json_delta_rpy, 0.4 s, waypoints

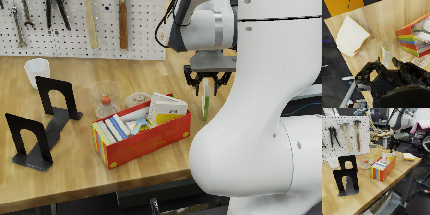R 551 -97 87, -1 -1 -100, 23 97 -1, 50. Camera -344 255 869, 73 -17 -66, -23 -97 0

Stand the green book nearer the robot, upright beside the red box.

{"arm": {"position": {"x": 4.7, "y": -1.6, "z": -5.8}, "rotation": {"roll": 0.5, "pitch": -0.1, "yaw": -0.1}}}
